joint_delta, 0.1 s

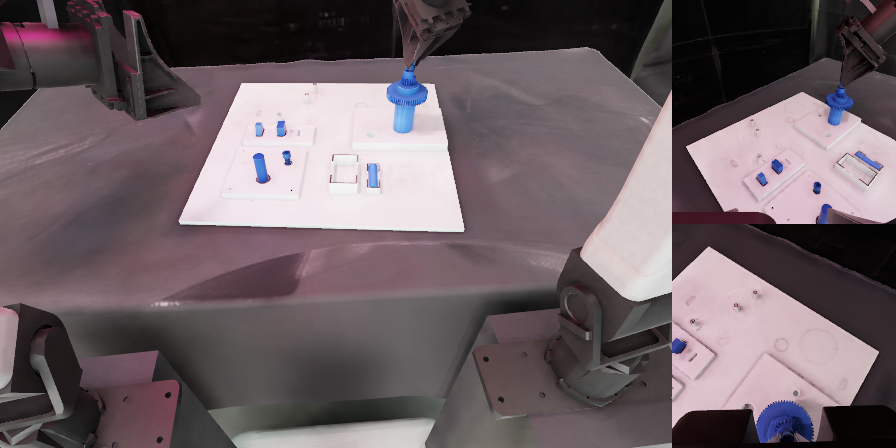R joints 10 97 81 -38 -10 -14, 405 -160 135, 54 27 -79, 46 -89 1, 10. L joints 6 71 41 1 54 23, 330 157 156, 59 -75 -29, -78 -62 2, 73. Camera -137 -2 393, 68 -5 -73, -10 -99 -3

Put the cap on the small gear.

R499501500500498500490 L500500500500500500501
